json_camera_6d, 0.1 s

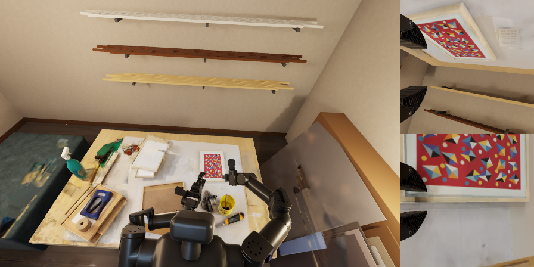R 212 345 1360, -3 22 97, 100 1 3, 29. L 23 307 1209, 35 -42 84, -2 -90 -44, 57. Camera 1241, 4 -70 -71
{"right": {"position": [0.212, 0.345, 1.360], "rotation": [0.004, -0.975, 0.220, 0.999, 0.012, 0.032], "gripper": 0.029}, "left": {"position": [0.023, 0.307, 1.209], "rotation": [-0.935, -0.141, 0.326, -0.018, -0.897, -0.441], "gripper": 0.057}}

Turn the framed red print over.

{"right": {"position": [0.212, 0.347, 1.363], "rotation": [0.005, -0.975, 0.220, 0.999, 0.013, 0.035], "gripper": 0.030}, "left": {"position": [0.023, 0.306, 1.209], "rotation": [-0.935, -0.141, 0.327, -0.018, -0.898, -0.440], "gripper": 0.058}}
